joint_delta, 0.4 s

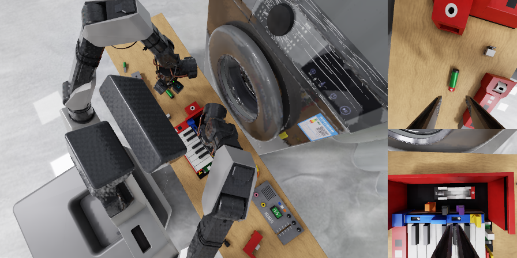R joints 48 128 -97 42 -17 45, 295 -36 417, 0 0 -100, 0 -100 0, 0. L joints -22 108 -63 29 18 54, 296 265 427, -3 22 -97, -96 -26 -3, 33. Camera 186 -105 1167, 13 19 -97, 83 -56 0

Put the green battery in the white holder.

R500500500500500500501 L481531505469524567499
